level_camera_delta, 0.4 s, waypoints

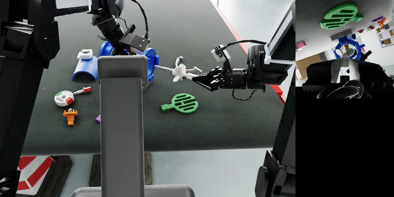R 143 413 560, -87 27 41, -49 -36 -79, 15. L -59 405 658, 39 90 20, 43 -37 82, 25. Camera 507, -1 66 75, 100 1 0

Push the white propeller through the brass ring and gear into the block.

R489499500499496504485 L501502501501500500475
